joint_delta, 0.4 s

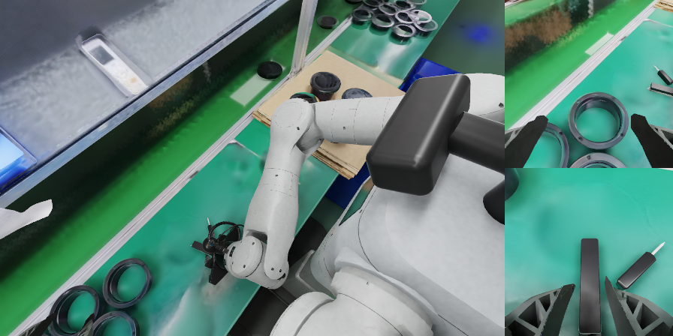R joints -30 -97 -23 -97 112 -13 -84, 280 179 36, 57 17 -80, 27 -96 0, 34. L joints 126 -18 -125 -78 -38 6 -74, 368 451 202, 47 -61 -64, -79 -62 0, 82. Camera 109 197 755, 30 -38 -87, -78 -62 0

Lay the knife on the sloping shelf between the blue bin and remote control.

R506494488506504488506501 L500500500500500500500501
